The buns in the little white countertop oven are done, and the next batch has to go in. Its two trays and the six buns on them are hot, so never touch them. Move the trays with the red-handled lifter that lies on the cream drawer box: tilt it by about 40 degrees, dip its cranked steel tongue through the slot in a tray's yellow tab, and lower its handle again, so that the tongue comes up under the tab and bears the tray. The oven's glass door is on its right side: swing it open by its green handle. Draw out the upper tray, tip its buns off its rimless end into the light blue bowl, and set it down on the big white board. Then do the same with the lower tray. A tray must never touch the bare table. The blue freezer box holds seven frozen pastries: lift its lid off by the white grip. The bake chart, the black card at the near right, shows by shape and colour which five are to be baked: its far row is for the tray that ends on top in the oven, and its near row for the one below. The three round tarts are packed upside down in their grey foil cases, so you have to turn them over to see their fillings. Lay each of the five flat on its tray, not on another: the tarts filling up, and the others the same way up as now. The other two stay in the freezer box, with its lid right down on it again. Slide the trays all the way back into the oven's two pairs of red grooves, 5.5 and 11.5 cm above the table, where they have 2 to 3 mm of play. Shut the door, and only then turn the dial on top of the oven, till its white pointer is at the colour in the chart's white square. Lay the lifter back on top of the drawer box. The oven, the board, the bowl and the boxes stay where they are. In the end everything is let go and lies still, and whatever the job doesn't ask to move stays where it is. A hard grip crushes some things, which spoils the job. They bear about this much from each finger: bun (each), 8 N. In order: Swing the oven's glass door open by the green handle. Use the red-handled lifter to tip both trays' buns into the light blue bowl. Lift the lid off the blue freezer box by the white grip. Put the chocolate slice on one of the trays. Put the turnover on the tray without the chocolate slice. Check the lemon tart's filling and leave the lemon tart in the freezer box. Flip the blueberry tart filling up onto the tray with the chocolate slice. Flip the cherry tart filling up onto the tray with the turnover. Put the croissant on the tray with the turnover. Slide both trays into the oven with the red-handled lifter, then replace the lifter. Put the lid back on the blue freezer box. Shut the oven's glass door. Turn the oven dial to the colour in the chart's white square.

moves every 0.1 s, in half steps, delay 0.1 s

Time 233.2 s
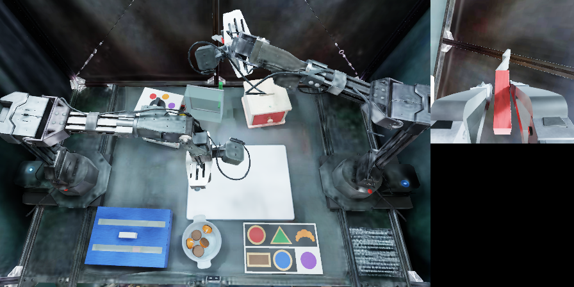C566 R510623393477556580518583447016 L493669309518597487503513599031

R529478528505512515490 L532482557500498492500
R530478526507512518490 L528482558500498492500
R530478526507512520490 L531478563500500490500
R538472536508516524490 L537478576500498488500
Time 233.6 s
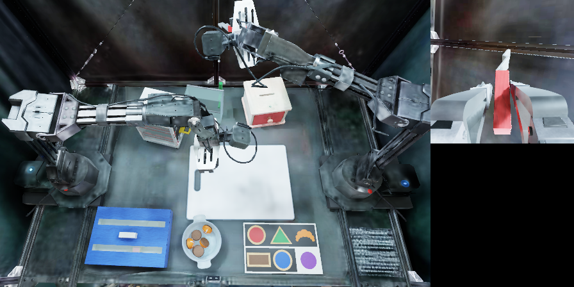C566 R514619399478551583504586449016 L498668319521597487503513599031

R531480528505512515490 L525480560500496490500
R530484526505510515490 L521480561502498490500
R534480527507512520490 L524480566502500488500
R538476534508514524490 L528480580502498488500
